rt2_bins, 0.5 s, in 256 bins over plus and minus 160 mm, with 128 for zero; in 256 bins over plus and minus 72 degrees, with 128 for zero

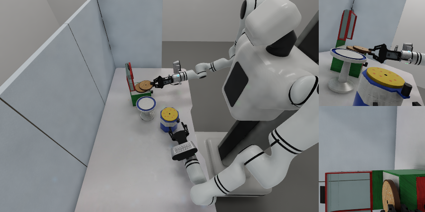R 426 -252 116, 97 22 -14, -14 -4 -99, 13. L 287 43 89, 22 -96 -19, -92 -27 28, 62. Camera 375 431 730, 0 -64 -77, -100 -1 0

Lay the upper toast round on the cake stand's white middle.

0 128 128 128 128 128 128 255 128 128 128 128 128 128 0
